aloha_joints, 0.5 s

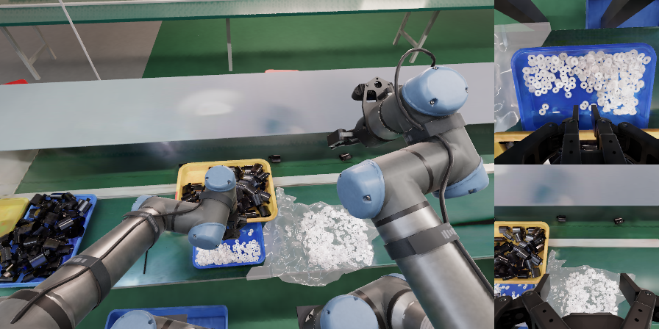R joints -72 -53 -112 -76 83 14, 372 -304 413, 49 2 -87, 3 -100 -1, 88. L joints -104 -79 -136 -55 90 165, 301 36 87, 0 0 -100, 1 100 0, 18. Camera -89 -11 908, 64 -3 -77, -6 -100 -1
[-1.824, -1.385, -2.365, -0.963, 1.568, 2.879, 0.21, -1.251, -0.927, -1.963, -1.322, 1.445, 0.240, 1.00]

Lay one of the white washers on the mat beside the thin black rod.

[-1.898, -1.586, -2.391, -0.738, 1.567, 2.804, 0.21, -1.251, -0.927, -1.963, -1.322, 1.445, 0.240, 1.00]
